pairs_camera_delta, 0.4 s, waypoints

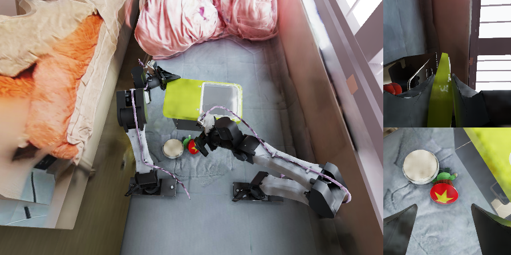R 45 51 879, -68 -16 72, 58 -71 39, 86. L -69 -240 997, 87 -43 24, 3 -46 -89, 25. Camera 940, -1 -48 -88

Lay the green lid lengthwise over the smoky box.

R: position x=+0 y=+0 z=+0 grip=+1 | L: position x=-12 y=+3 z=+11 rotation rx=-2.1 ry=-2.0 rz=-0.2 grip=-21
